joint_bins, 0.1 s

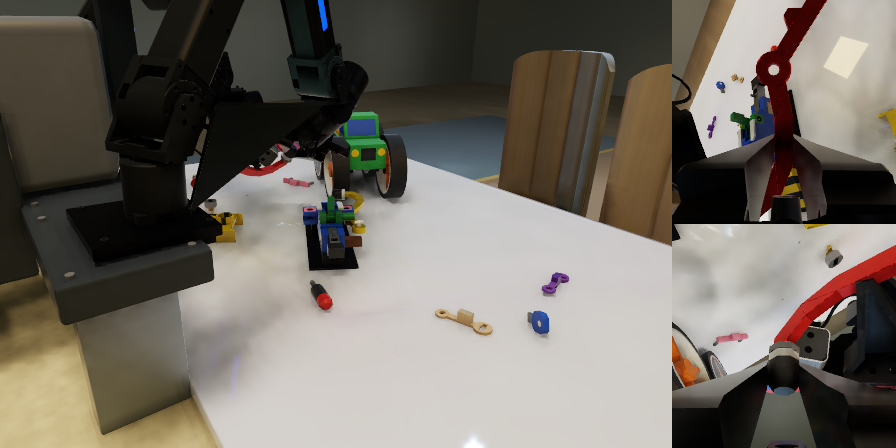R joints 25 126 60 13 -45 -12, 349 50 159, 7 84 -54, -81 37 46, 21. L joints -6 123 48 -8 62 -35, 272 66 136, -7 -87 -49, -47 46 -75, 15. Camera -146 -737 383, 56 74 -37, 79 -61 0

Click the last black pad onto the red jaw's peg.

128 128 128 128 128 128 34 128 128 128 128 128 128 0
